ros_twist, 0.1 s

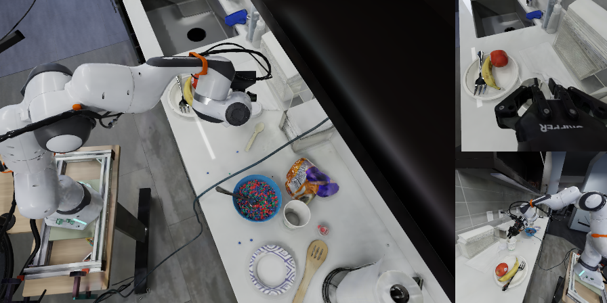R 635 333 151, 8 72 -69, 100 -9 1, 31. Camera 553 -354 1067, 2 44 -90, 100 -7 -1

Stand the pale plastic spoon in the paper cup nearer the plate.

twist: {linear: {x: -0.001, y: -0.025, z: 0.126}, angular: {x: 0.00, y: 0.00, z: 0.00}}
gripper: {position: 0.030}
